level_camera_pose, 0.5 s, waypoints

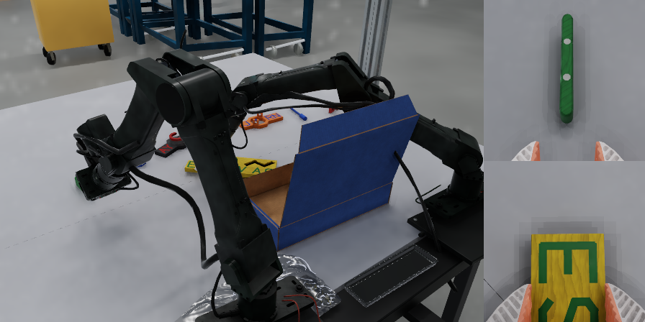R -111 601 998, -51 86 8, 16 0 99, 40. L -339 570 841, -50 67 55, 75 2 66, 31. Camera 625, 0 51 86, 100 0 0
R472650500449586508516500599040 L415642460450567555575502566031

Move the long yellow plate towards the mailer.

R473652499451587509516499599029 L415642460450567555575502566032
